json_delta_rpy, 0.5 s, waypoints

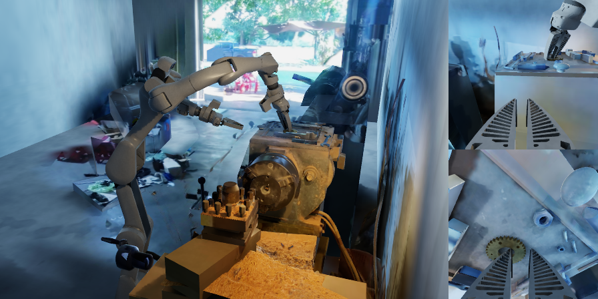R 611 126 309, 36 19 -91, -45 89 1, 33. L 361 254 268, 95 -2 -33, -2 -100 -1, 20. Base. Camera 454 -1864 905, -8 94 -34, 100 9 0

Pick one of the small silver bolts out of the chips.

{"right": {"position": {"x": -0.5, "y": -9.6, "z": 68.0}, "rotation": {"roll": -0.2, "pitch": -0.2, "yaw": -0.3}, "grip": 0.18}, "left": {"position": {"x": -0.1, "y": 0.0, "z": 0.1}}}
